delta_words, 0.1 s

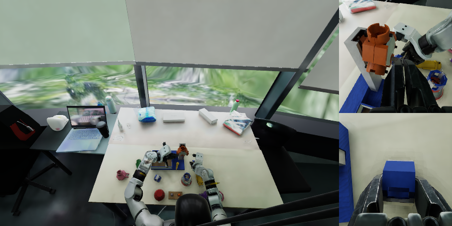R 172 996 482, -4 78 62, 97 17 -15, 29. L 46 822 448, 91 34 25, 25 2 -97, 0. Camera 1016, 0 71 70, 100 0 0

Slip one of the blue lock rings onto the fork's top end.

R left 2 up 2 away 1 tipright 1 close 28 L right 0 tipaway 0
